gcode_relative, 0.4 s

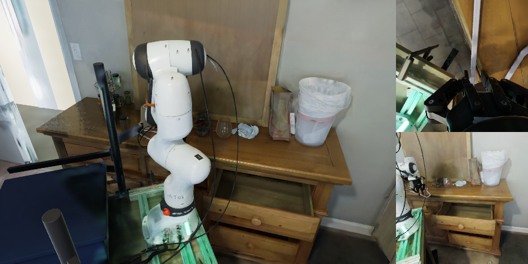R 84 389 12, 2 1 -100, 83 56 2, 32. Camera -153 -713 817, 26 81 -52, 95 -30 0

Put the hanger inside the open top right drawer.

G91 G1 X2.1 Y3.0 Z7.3 A0.2 B-0.6 C0.2 S29.0
